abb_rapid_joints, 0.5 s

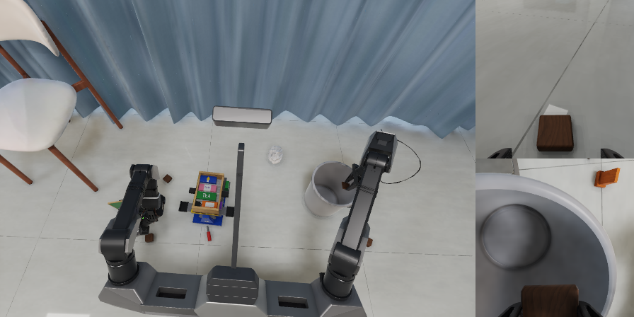R joints -31 131 -107 54 27 65, 336 -490 286, -18 29 -94, -97 10 22, 36. L joints 6 166 -69 -22 43 -116, 140 489 51, -31 70 -64, 91 41 1, 64. Camera -122 -13 1284, 49 1 -87, 6 -100 2
T_ROB_R: MoveAbsJ [-30.9,130.9,-107.1,54.5,26.8,64.8], vmax, fine, tool0;
T_ROB_R: g_MoveTo 36.2;
T_ROB_L: MoveAbsJ [6.1,165.8,-69.4,-21.6,43.3,-116.4], vmax, fine, tool0;
T_ROB_L: g_MoveTo 64.2;

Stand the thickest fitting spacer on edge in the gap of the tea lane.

T_ROB_R: g_MoveTo 64.9;
T_ROB_L: MoveAbsJ [7.3,170.1,-74.8,-21.5,42.8,-115.5], vmax, fine, tool0;
T_ROB_L: g_MoveTo 55.5;
